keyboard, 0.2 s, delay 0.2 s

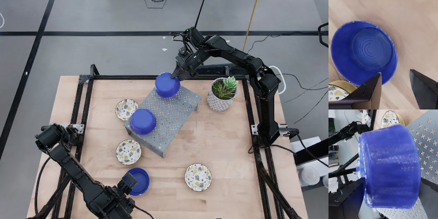R 39 818 530, -75 51 -43, 45 86 24, 55. L -180 932 60, 16 97 18, -65 24 -72, 30. Camera 1033, -1 91 42, 100 1 0

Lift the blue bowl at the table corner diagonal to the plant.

R> d1 f12 w1 j1 x41 L> d3 f24 w3
